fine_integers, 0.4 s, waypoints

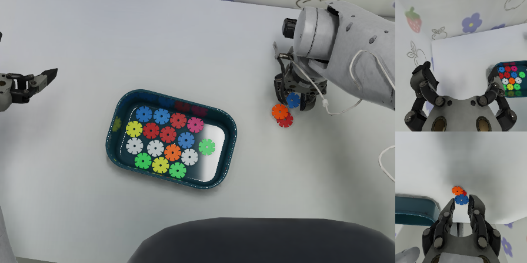R 455 -150 59, -13 5 -99, -9 -100 -4, 30. L 458 347 219, 79 -21 -57, -27 -96 -2, 121. Camera 187 30 1020, 19 1 -98, 5 -100 0
45484,-15021,5893,-30902,1359,2101,3042,45784,34733,21889,26683,-3828,13914,12060

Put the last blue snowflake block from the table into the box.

40189,-8004,10407,-31455,39,2272,1924,45784,34733,21889,26683,-3828,13914,12060
